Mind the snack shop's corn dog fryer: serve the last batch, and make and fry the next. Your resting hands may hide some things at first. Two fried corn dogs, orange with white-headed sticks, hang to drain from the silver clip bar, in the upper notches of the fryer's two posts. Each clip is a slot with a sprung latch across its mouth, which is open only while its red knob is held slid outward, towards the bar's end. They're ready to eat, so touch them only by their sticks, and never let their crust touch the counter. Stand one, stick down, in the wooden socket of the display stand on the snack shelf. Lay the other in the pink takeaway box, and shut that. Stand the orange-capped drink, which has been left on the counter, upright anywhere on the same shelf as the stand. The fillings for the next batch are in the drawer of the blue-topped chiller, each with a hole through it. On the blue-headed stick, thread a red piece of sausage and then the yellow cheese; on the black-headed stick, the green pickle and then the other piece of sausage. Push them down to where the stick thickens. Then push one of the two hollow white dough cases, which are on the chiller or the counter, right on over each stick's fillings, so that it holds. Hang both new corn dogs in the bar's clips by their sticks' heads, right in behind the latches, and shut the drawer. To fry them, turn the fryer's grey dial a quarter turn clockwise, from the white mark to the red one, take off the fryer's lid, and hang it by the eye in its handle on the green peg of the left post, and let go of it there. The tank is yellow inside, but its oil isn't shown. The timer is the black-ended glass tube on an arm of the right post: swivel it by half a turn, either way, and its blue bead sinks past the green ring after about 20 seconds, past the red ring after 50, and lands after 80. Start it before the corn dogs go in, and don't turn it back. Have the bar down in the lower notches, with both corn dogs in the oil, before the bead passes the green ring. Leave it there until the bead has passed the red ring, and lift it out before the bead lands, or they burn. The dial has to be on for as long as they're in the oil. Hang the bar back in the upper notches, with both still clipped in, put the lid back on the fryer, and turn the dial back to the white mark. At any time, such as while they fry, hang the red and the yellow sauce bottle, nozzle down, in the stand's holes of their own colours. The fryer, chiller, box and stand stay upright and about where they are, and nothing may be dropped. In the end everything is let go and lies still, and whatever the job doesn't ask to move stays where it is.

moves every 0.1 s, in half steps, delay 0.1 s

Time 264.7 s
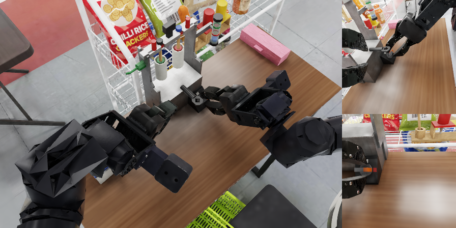C561 R523680364453571553547570447023e631634325 L501649334537570562448570452026e478586215

R500500500500500500477
R500500500500500500484
R500502500500500500492
R500502500500500500492
R501502498500500500492
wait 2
R500500500506488492492
R500500500515476484492
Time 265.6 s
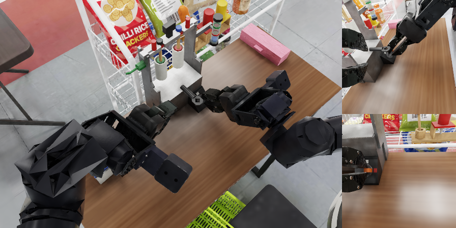C561 R523680364453571553548571449008e631633326 L501649334537570562448570452026e478586215

R500500500525462471492
R500500500534450463492
R500500500539440457492
R500500500543436452492
R500500500544434451492
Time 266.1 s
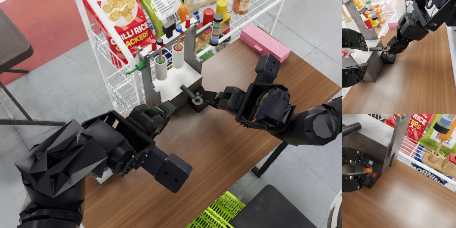C561 R523680364453571552581559494008e635627341 L501649334537570562448570452026e478586215

R500500500545434452492
R500500500540440455492e498456557
R500502500536446460492e493462545
R502502501529456467492
R503502500525464471492
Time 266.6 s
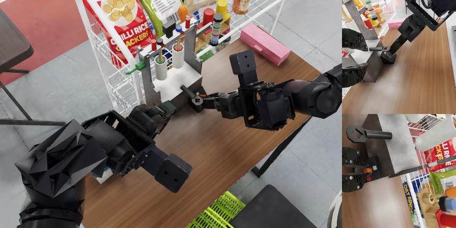C561 R523679364453571553583516553008e634616357 L501649334537570562448570452026e478586215

R503502500518474481492
R503502500513482487492
R503502500506492492492
hold
hold
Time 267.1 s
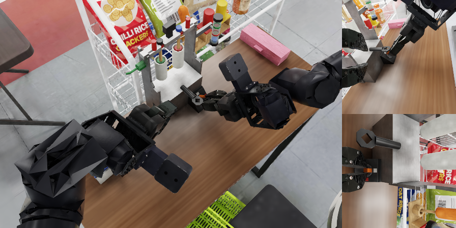C561 R523679364453571553574500567008e632611362 L501649334537570562448570452026e478586215

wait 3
R503502500500498500514
R503502500500498500512
R502502501500500500510
R497498500
R496498499
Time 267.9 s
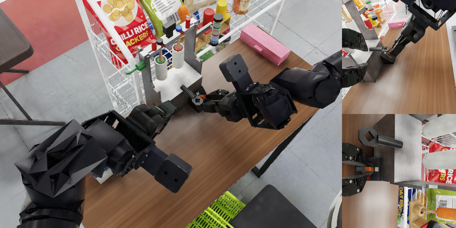C561 R524680364453571553574498568018e632611362 L501649334537570562448570452026e478586215

R497498500
R497498500
R510480487
R523462474
R530452465
R531452463
R526460467
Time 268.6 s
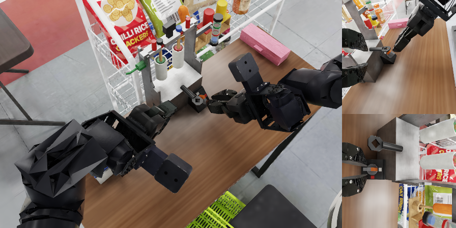C561 R528673359453571553574499567018e635610363 L501649334537570562448570452026e478586215

R519466472
R511482486
R505494494
hold
hold
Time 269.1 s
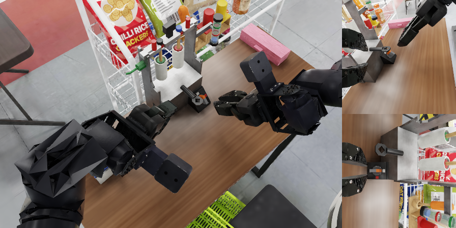C561 R531667355452571553574499568018e637610363 L501649334537570562448570452026e478586215

hold
hold
hold
hold
hold
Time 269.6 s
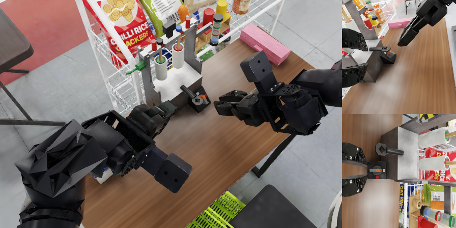C561 R531667355453571553574499568018e637609363 L501649334537570562448570452026e478586215

hold
hold
hold
hold
hold
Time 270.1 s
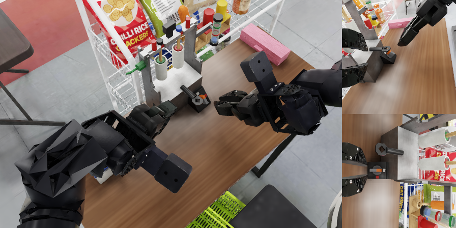C561 R531667355453571553574499568018e637609363 L501649334537570562448570452026e478586215

hold
hold
hold
hold
hold
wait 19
done
